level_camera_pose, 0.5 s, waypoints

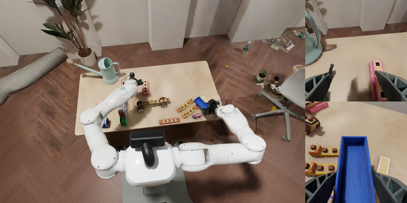R 367 1198 581, -42 71 57, 80 -1 61, 52. L -166 1133 775, -1 71 71, 100 0 1, 69. Camera 1304, -2 89 46, 100 2 0
R592799395458571557580499561052 L459783444499571571600500501069

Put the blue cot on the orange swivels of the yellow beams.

R590801397458571556579499561012 L459783444500571571600500500069
